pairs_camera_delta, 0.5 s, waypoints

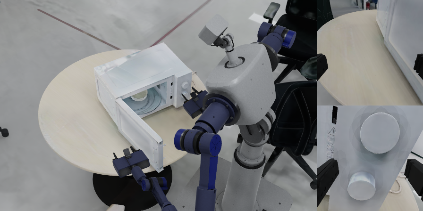R 163 -72 2350, -50 -62 61, 83 -54 13, 61. L -168 223 2057, -40 -41 82, 91 -32 28, 82. Camera 1802, 0 -69 -72

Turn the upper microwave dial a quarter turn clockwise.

R: position x=-11 y=-36 z=-7 rotation rx=+14.4 ry=+17.6 rz=-17.2 grip=-6 | L: position x=+22 y=-18 z=+41 rotation rx=+0.1 ry=+18.2 rz=+19.7
